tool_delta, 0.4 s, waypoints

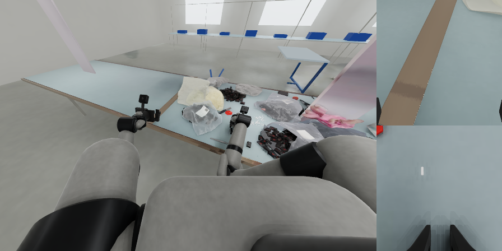R 349 522 531, 32 70 64, 89 0 -45, 14. L -222 409 519, 15 44 88, 99 0 -17, 89. Base. Camera 534, 0 71 70, 100 0 0

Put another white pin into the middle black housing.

R508503484503498497516 L500500500500500500500 B500500501
